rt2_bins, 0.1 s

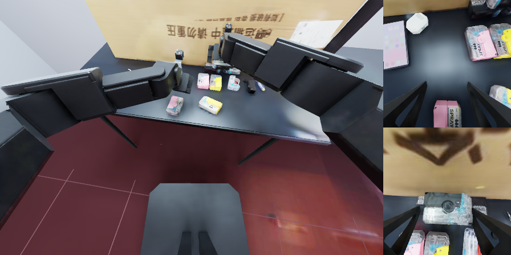R 819 -127 68, 65 -6 -76, -11 -99 -1, 99. L 648 73 49, 56 -16 -81, -26 -96 0, 79. Base. Camera 218 26 426, 50 -1 -87, 0 -100 1

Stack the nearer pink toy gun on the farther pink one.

0 128 129 136 129 128 128 0 128 128 128 128 128 128 51 128 128 128
